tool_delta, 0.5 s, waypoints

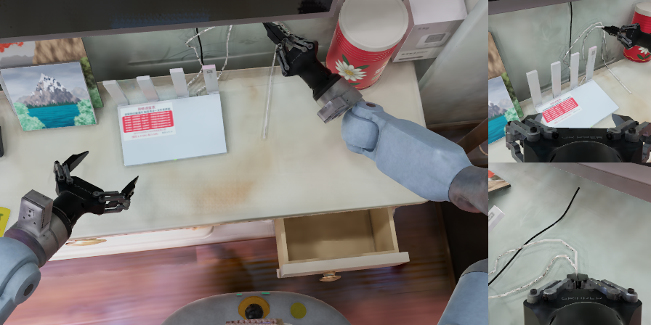R 42 1036 574, -68 -15 72, 61 -66 44, 3. L -237 1000 267, 36 62 70, 89 0 -45, 103. Camera 1558, 0 97 26, 100 0 0

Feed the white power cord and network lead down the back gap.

R414453469526468479497 L500500500500500500501
